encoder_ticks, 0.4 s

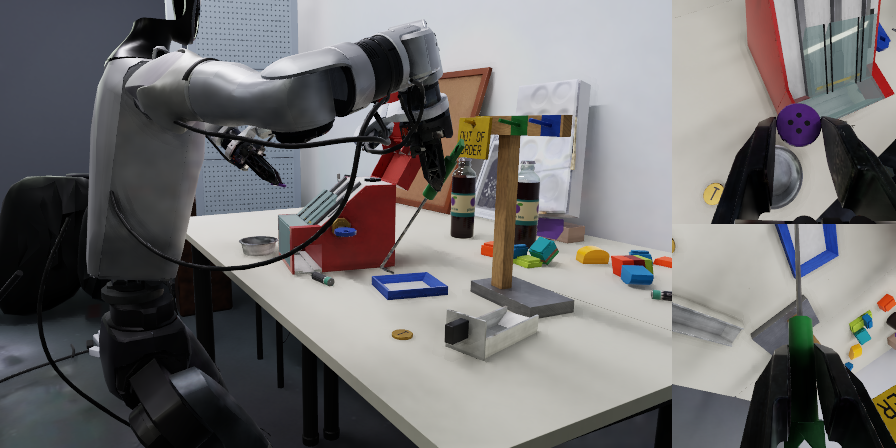R joints -55 -76 24 10 -8 -42 81, 320 -226 182, 36 18 -91, 53 77 36, 16. L joints 23 83 37 -32 -90 50 -16, 238 185 145, 55 -54 -63, -55 -81 22, 30. Camera -95 -803 259, 42 89 -19, 91 -42 -1
1422,1179,2320,2163,1952,1571,2965,16,2309,2995,2469,1685,1025,2614,1862,30

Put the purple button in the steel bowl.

1300,1205,2344,2223,1571,1317,2755,0,2430,2935,2498,1552,1104,2753,2022,26
